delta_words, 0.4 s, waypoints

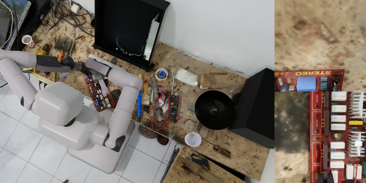R -231 1450 410, 10 97 -22, -92 1 -39, 6. L -329 1447 535, 42 89 18, -40 0 92, 36. Camera 1482, 0 97 25, 100 0 0

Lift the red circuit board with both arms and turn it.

R left 2 tipaway 0 open 11 L right 2 near 1 tipaway 0 open 15
